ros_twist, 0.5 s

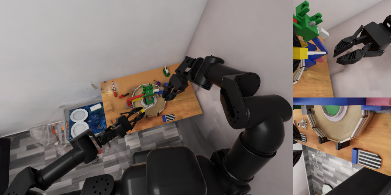R 381 -80 186, -38 53 -76, -92 -29 26, 14. L 333 63 174, 49 -84 -23, -83 -37 -40, 16. Camera 163 52 908, 31 -4 -95, -15 -99 -1

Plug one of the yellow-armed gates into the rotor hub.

right_twist: {linear: {x: 0.000, y: 0.000, z: 0.000}, angular: {x: 0.00, y: 0.00, z: 0.00}}
right_gripper: {position: 0.015}
left_twist: {linear: {x: -0.013, y: -0.040, z: -0.042}, angular: {x: 0.19, y: -0.64, z: -0.14}}
left_gripper: {position: 0.000}
